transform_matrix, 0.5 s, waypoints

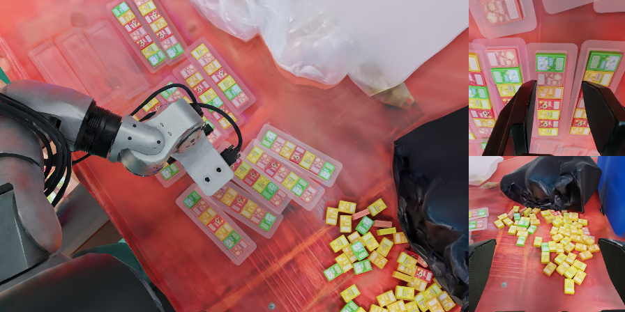R 165 -139 171, 93 18 -32, 19 -98 2, 82. L 190 213 31, -3 7 -100, -98 -19 2, 36. Camera 165 7 933, 10 17 -98, 87 -50 0
right matrix: 0.310 0.191 0.931 0.165 0.076 -0.981 0.177 -0.139 0.948 0.016 -0.319 0.171; gripper: 0.082
left matrix: 0.185 -0.982 -0.031 0.190 -0.980 -0.186 0.068 0.213 -0.072 0.018 -0.997 0.031; gripper: 0.036

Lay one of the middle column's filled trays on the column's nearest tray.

left matrix: 0.193 -0.981 -0.019 0.192 -0.978 -0.194 0.072 0.215 -0.075 0.004 -0.997 0.033
